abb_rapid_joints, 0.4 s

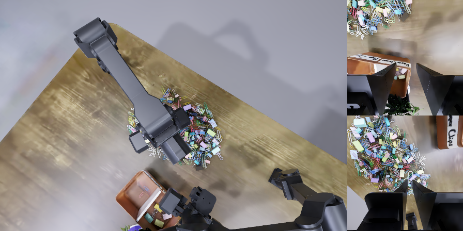R joints -16 108 94 -77 1 7, 117 -69 133, 2 -2 -100, 90 -43 2, 7. L joints 46 109 94 -71 5 138, 267 136 126, -1 -11 -99, 2 99 -11, 42. Camera 152 7 772, -17 -11 -98, -57 82 0
T_ROB_R: MoveAbsJ [-15.8,107.9,94.3,-76.8,1.2,6.8], vmax, fine, tool0;
T_ROB_R: g_MoveTo 6.9;
T_ROB_L: MoveAbsJ [45.5,108.9,93.9,-71.0,4.8,138.5], vmax, fine, tool0;
T_ROB_L: g_MoveTo 42.1;

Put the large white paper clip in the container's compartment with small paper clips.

T_ROB_R: MoveAbsJ [-30.9,123.3,117.3,-83.1,2.9,-17.9], vmax, fine, tool0;
T_ROB_R: g_MoveTo 2.2;
T_ROB_L: MoveAbsJ [32.5,94.7,73.0,-65.4,2.6,125.3], vmax, fine, tool0;
T_ROB_L: g_MoveTo 41.5;
